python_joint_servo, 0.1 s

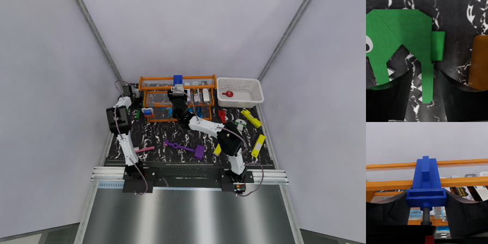R joints 53 117 91 36 51 -7, 446 72 301, 99 3 10, 3 -100 -1, 58. L joints 12 129 96 -27 7 13, 503 407 21, 51 -1 -86, -3 -100 0, 52. Camera -152 17 975, 49 2 -87, 3 -100 -1
right.servo_j([0.933, 2.048, 1.582, 0.632, 0.896, -0.122])
right.gripper.move(0.058)
left.servo_j([0.217, 2.255, 1.667, -0.474, 0.127, 0.224])
left.gripper.move(0.052)

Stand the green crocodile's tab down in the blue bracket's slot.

right.servo_j([0.933, 2.050, 1.586, 0.602, 0.900, -0.119])
right.gripper.move(0.017)
left.servo_j([0.215, 2.263, 1.668, -0.474, 0.125, 0.218])
